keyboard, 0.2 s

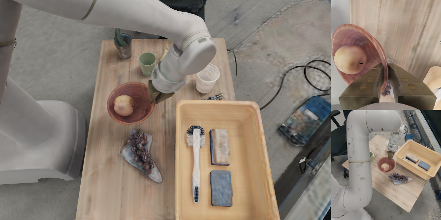R -41 634 361, -40 92 -7, 90 40 18, 10. Camera 784, 1 89 46, 100 -1 0

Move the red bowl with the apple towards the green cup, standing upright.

> d12 w20 e3 x10
